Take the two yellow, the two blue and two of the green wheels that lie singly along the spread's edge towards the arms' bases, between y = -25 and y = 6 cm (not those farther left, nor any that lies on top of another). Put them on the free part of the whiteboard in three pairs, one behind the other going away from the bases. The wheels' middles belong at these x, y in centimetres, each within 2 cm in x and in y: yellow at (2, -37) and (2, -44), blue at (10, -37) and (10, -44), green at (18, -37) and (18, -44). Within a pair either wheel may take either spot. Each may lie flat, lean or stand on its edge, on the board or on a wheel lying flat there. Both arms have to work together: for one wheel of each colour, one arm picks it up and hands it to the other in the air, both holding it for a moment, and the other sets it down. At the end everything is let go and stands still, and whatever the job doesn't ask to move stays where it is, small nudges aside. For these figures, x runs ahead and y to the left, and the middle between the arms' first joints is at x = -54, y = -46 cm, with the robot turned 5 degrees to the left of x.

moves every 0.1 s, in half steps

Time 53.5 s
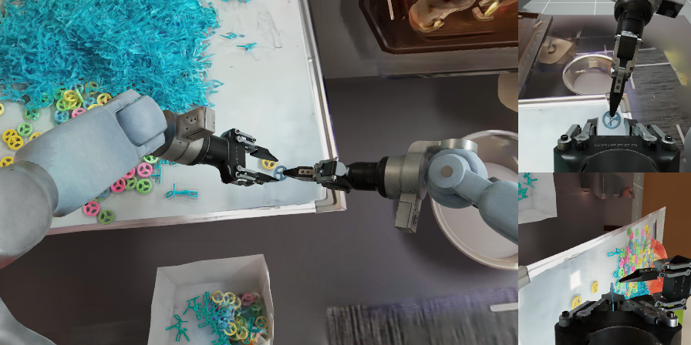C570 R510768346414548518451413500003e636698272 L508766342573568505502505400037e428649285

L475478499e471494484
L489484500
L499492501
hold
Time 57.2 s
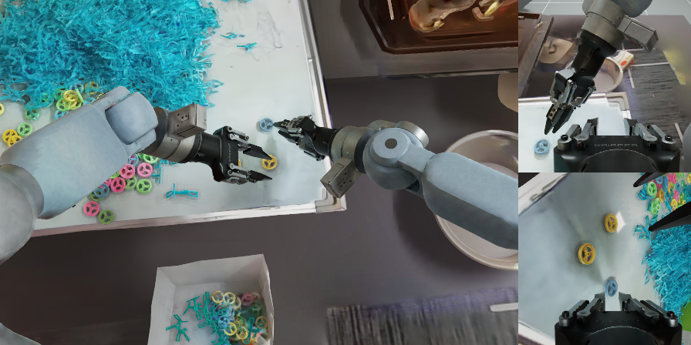C570 R509784375444570544445429544020e622702287 L506764342573568505502505400037e425648283

R514476489
R512476492
R506484495
R501492499
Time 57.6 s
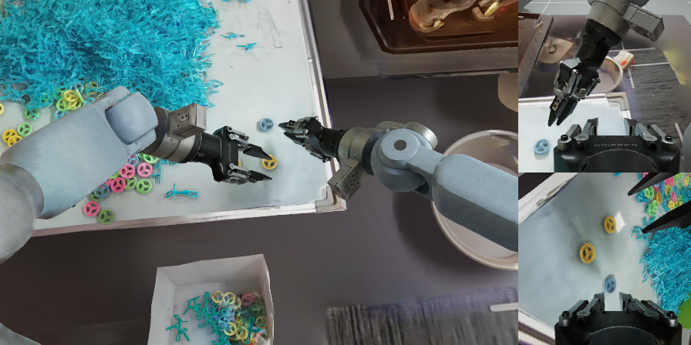C570 R511781374444570544445429544021e624700285 L506764342573568505502505400037e425648283

R499496501
R500496503
R500496503
hold
hold
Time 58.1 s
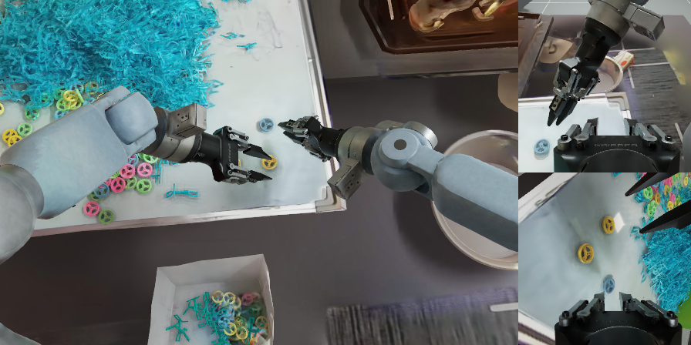C570 R511780374444570544445429544021e624700285 L506764342573568505502505400037e425648283

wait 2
L457510518498486504500e486496491
L338534558494450520500e459484470
L188560579485410536500e427472442
L271540542488438525500e449482457
